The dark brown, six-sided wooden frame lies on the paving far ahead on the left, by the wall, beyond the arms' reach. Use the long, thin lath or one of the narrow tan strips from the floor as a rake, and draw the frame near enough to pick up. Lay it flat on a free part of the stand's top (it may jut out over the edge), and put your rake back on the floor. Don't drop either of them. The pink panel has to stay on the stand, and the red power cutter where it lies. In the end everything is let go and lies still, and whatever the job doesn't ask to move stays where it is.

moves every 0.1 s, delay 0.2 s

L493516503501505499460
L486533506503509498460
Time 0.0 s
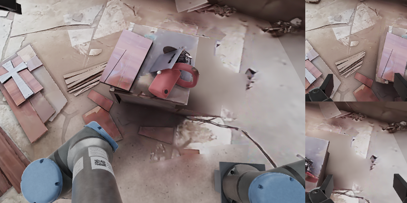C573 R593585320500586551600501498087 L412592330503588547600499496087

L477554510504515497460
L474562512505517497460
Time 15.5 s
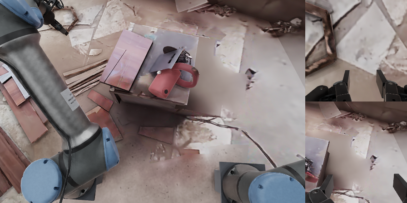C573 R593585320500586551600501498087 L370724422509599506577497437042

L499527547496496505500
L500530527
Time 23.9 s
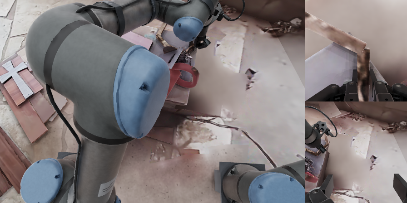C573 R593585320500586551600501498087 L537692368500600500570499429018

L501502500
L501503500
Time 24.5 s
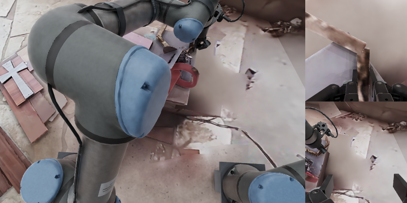C573 R593585320500586551600501498087 L538693368500600500570500429018

L500499500
hold
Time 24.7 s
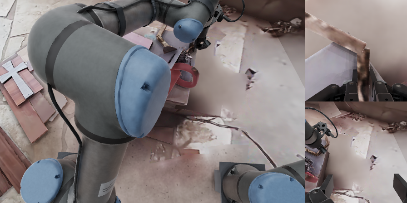C573 R593585320500586551600501498087 L538693367500600500570500429018

L500499500500500500540
L500499500500500500540
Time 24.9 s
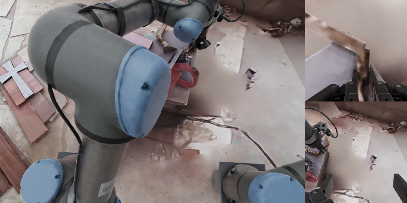C573 R593585320500586551600501498087 L538693367500600500570500429018

L500499500500500500540
L500499500500500500540
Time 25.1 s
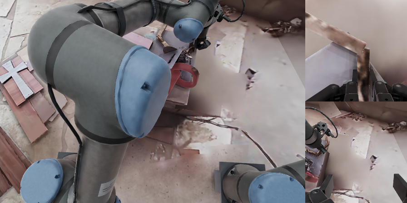C573 R593585320500586551600501498087 L538693367500600500570500429028

L500489500500500500540
L500480500500500500533
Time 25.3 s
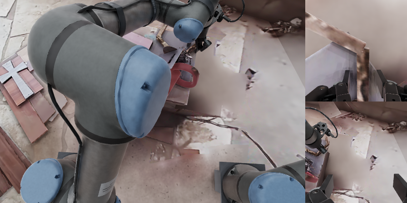C573 R593585320500586551600501498087 L537693367500600499570500429055

L500462500501500500520
L500451500501500500507
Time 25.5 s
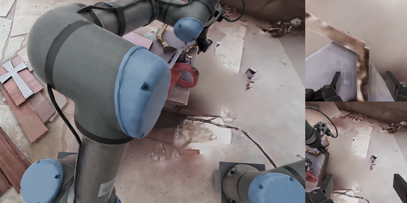C573 R593585320500586551600501498087 L537690367500600499570499429081

L501441501
L501440500
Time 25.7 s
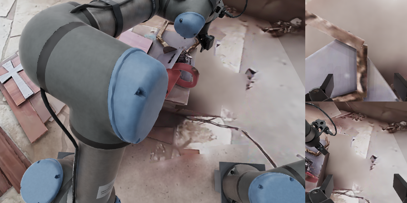C573 R593585320500586551600501498087 L537682367500600500570500429087

L501450500
L500459499
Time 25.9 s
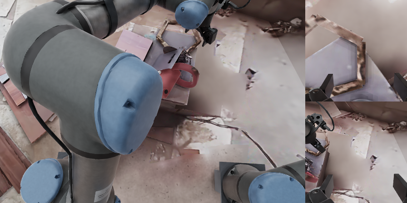C573 R593585320500586551600501498087 L537672368500600500570500429087

L501478500
L501489500
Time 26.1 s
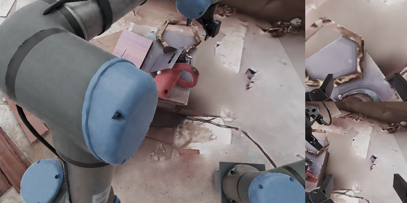C573 R593585320500586551600501498087 L537664367500600500570500429087

hold
hold
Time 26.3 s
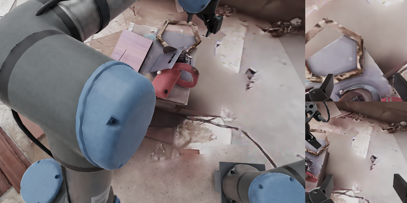C573 R593585320500586551600501498087 L537661368500600500570500429087

hold
hold
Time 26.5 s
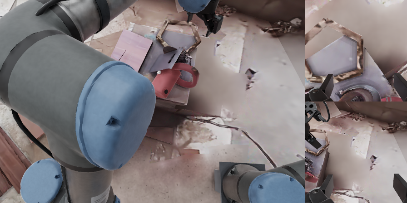C573 R593585320500586551600501498087 L537661368500600500570500429087

hold
hold
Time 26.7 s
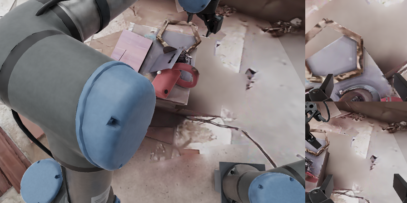C573 R593585320500586551600501498087 L538661367500600500570500429087

hold
hold
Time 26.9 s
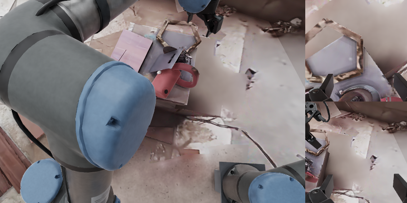C573 R593585320500586551600501498087 L538661367500600500570500429087

hold
hold
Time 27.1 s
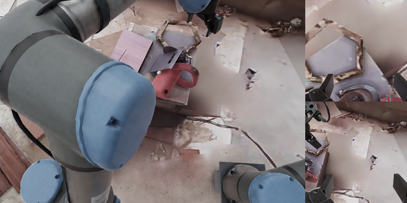C573 R593585320500586551600501498087 L538661367500600500570500429087

hold
hold
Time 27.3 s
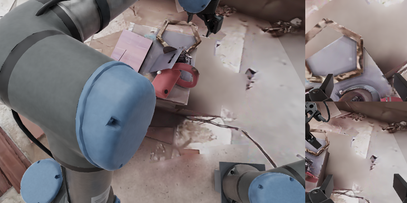C573 R593585320500586551600501498087 L538661367500600500570500429087

hold
hold
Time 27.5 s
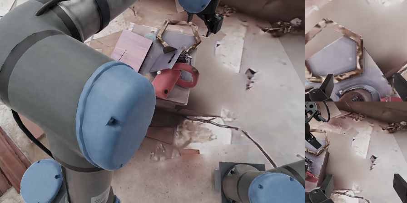C573 R593585320500586551600501498087 L538661367500600500570500429087

done
